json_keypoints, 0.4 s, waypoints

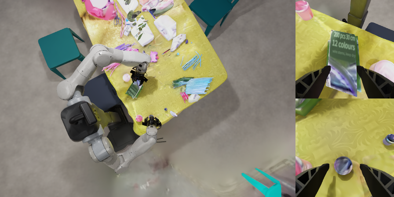R 352 -196 51, 26 43 -87, 86 -50 0, 61. L 390 113 103, -44 -23 -87, -48 88 1, 51. Camera 324 -162 1429, 6 9 -99, 87 -49 1
{"right": {"points": [321.2, -248.1, 155.0, 316.8, -176.0, 50.9, 386.9, -216.9, 51.3]}, "left": {"points": [442.7, 140.9, 206.8, 372.6, 144.0, 103.2, 406.6, 81.5, 102.7]}}

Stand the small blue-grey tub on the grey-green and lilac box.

{"right": {"points": [321.2, -248.0, 155.1, 316.3, -175.6, 51.0, 387.3, -216.9, 51.4]}, "left": {"points": [489.8, 196.6, 199.1, 442.7, 195.4, 83.4, 496.3, 150.8, 83.0]}}
